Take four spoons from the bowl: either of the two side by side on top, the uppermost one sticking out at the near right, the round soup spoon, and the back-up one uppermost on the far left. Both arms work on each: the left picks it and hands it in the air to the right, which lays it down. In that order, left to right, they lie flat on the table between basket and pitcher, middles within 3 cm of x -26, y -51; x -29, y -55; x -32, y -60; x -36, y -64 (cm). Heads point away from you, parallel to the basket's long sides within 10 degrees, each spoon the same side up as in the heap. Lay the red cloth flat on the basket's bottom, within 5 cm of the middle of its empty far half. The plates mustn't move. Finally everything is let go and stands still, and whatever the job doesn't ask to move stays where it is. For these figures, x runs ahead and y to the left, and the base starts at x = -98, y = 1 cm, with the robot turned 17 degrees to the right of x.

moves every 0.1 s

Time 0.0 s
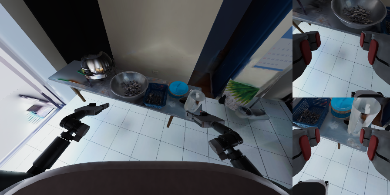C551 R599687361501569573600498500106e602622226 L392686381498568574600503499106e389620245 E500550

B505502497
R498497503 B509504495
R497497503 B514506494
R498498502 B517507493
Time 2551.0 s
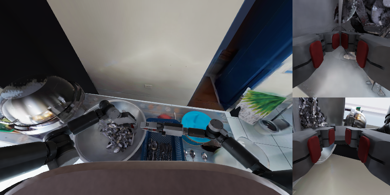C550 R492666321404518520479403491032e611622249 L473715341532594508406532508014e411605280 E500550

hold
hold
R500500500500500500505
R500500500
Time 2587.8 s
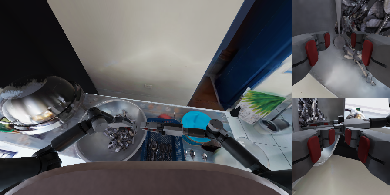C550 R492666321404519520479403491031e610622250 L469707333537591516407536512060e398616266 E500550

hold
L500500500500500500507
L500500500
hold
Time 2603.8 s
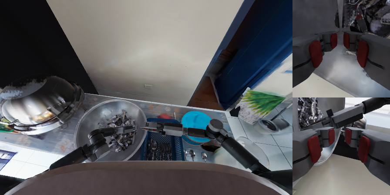C550 R492666321404518520479403491029e610622249 L473712338538582542408537512023e399625245 E500550

hold
hold
hold
hold
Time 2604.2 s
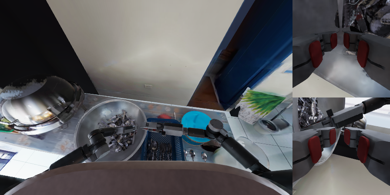C550 R492666321404518520479403491026e610622249 L473712338538582542408537512023e399625245 E500550

hold
hold
hold
hold
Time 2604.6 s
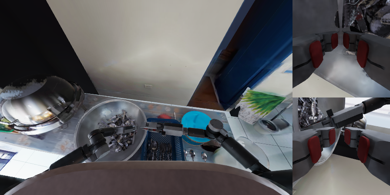C550 R492666321404518520479403491029e610622249 L473712338538582542408537512021e399625245 E500550

hold
L500500500500500500505
hold
R500501500500500500505
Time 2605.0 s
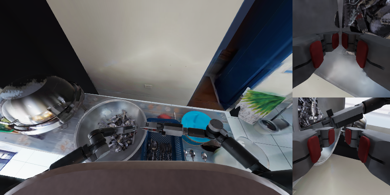C550 R492666321404518520479403491032e610622249 L473712338538582542408537512019e399625245 E500550

L500500501
L499501500501501499500
R500500500500500500507 L500501500
L499503499
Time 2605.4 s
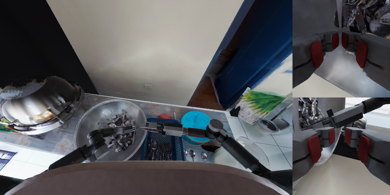C550 R492666321404519520479403491028e610622249 L473713338539582543408537512020e398625245 E500550

L500501500500500500506
R500500500500500500505 L500501500
hold
L501501501
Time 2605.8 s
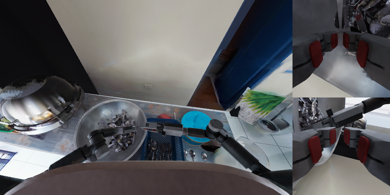C550 R492666321404519520479403491028e610622249 L473713338538582542408537512023e399625245 E500550

hold
L500501500
hold
L500501500500500500505
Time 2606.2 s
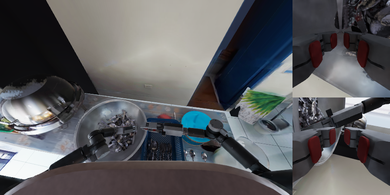C550 R492666321404519520479403491030e610622249 L473713338539582542408537512023e399625245 E500550

R500500500500500500506 L500502500
hold
hold
R500500500500500500506 L500502500
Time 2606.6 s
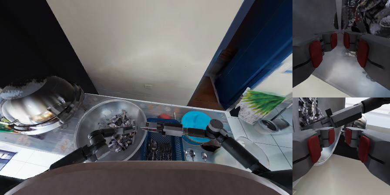C550 R492666321404519520479403491032e610622249 L473714338538582542408537512022e399625245 E500550

R501500500
R501501500
R500500500500500500506 L501501500
L501502500
